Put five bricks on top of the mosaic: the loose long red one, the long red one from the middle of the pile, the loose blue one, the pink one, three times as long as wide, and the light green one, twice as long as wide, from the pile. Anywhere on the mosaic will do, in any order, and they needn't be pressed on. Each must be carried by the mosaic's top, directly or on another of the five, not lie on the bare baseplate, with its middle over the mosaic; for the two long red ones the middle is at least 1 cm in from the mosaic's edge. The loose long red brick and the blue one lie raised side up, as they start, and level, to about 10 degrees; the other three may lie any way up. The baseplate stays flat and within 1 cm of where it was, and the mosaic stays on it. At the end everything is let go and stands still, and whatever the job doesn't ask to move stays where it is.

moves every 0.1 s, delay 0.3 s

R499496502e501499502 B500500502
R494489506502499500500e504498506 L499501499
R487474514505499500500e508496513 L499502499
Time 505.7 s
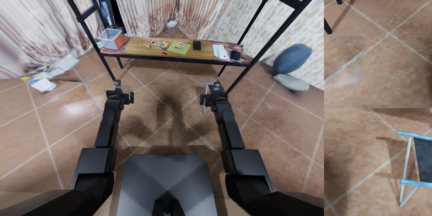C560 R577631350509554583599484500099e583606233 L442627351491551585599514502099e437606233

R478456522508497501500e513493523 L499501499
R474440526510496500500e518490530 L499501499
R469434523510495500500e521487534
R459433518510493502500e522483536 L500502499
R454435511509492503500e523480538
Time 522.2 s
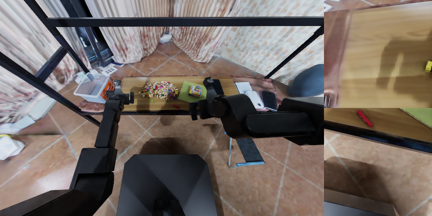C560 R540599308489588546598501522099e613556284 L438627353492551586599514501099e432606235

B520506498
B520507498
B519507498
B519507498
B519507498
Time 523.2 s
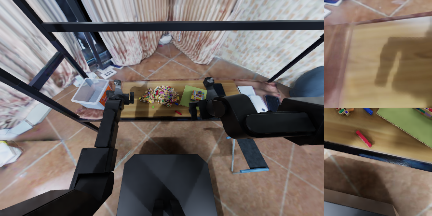C560 R540601306489588546598501522099e613558282 L438629352492551586599514501099e432608233

B519507498
B519507498
B519507499
B520506498
B520506498
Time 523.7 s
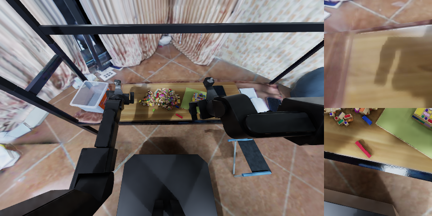C560 R541599307489588546597501522099e614556283 L439628352492551586599514501099e433606234

B520506498
B520506498
B520507498
B519507498
B519507498
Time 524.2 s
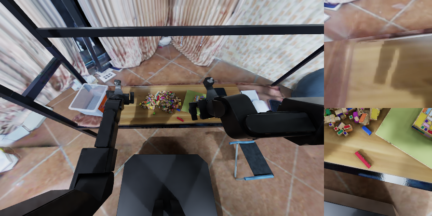C560 R540604305489588546598501522099e613561281 L438632350492551586599514501099e432611232

B519507498
B520506498
B520506498
B520506498
B520506498
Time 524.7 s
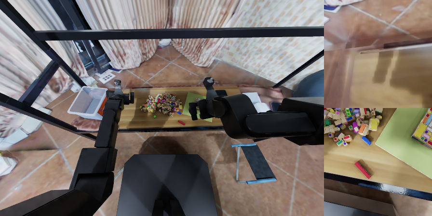C560 R543600307489588546598501521099e616556282 L441628353493551586599514500099e434607235

B520507498
B519507498
B519507498
B519507498
B519506498
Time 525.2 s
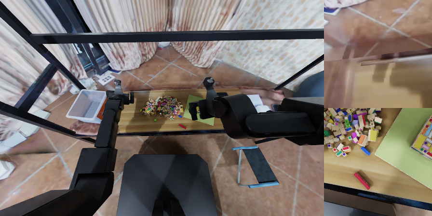C561 R539604305489588546598501521099e612560280 L437632350493551586599514500099e430611232

B520506498
B520506498
B520506498
B520507498
B520507498
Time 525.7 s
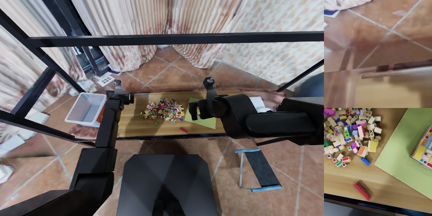C560 R541601307489588546598501521099e614557282 L439629353493551586599514500099e432607235

B519507498
B515505499
B510504499
B505502500
hold
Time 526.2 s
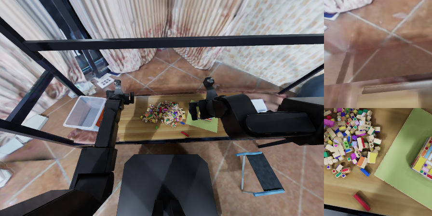C561 R544597308489588545597501523099e618554284 L442625353491551585599514502099e437604234

hold
hold
R498510500499495499460
R496519500498489498460
R501531501496488497460
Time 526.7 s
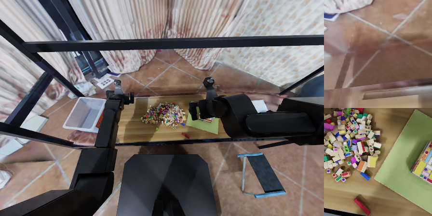C560 R541600306489588546598501522099e614556282 L438628352492551586599514501099e432606234

R504537503495487495460
R504538505495486495467
R503537506496486495484
R505538506496487494500
R503540504495485494500
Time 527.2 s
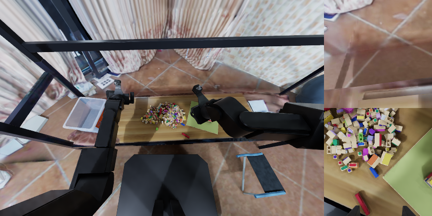C560 R535610305479590538588500548025e616558277 L438628352492551586599514501099e432606234

R503540505495485494500
R502537508496485494500
R500534511497485495500
R499532509497486496500
R503523508498492496500
